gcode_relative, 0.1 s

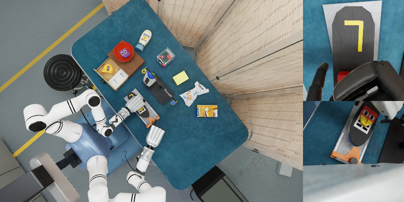R 362 -157 195, 3 49 -87, 88 40 26, 89, tips -32 51 140, -35 154 137, -30 80 72, -46 83 66, -64 89 60. L 372 30 84, -1 -17 -99, 100 -4 0, 90, tips 36 49 139, 37 154 135, 32 81 71, 49 85 65, 65 90 57. Camera 438 -59 1235, 2 3 -100, 78 -63 -1

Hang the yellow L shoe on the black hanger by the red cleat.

T1 G91 G1 X0.0 Y0.0 Z0.0 A0.0 B0.0 C0.0 S95.8
T2 G91 G1 X-0.4 Y-0.3 Z-1.8 A0.0 B0.0 C0.0 S96.0
